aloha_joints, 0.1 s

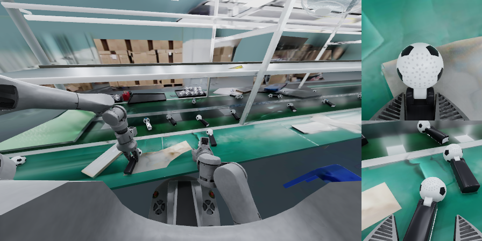R joints -108 3 -26 -142 21 -65 -51, 207 -102 78, 76 -11 -64, -14 -99 0, 81. L joints -22 64 133 -99 -139 52 39, 176 329 30, 0 0 -100, -9 -100 0, 41. Base. Camera -234 23 600, 84 0 -55, 0 -100 0
[-0.377, 1.110, 2.313, -1.723, -2.426, 0.900, 0.683, 0.34, -1.881, 0.057, -0.452, -2.480, 0.360, -1.130, -0.889, 0.68, 0.000, 0.000, 0.000]

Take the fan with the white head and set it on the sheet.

[-0.377, 1.110, 2.313, -1.723, -2.426, 0.900, 0.683, 0.52, -1.859, 0.057, -0.438, -2.408, 0.360, -1.075, -0.871, 0.69, 0.000, 0.000, 0.000]
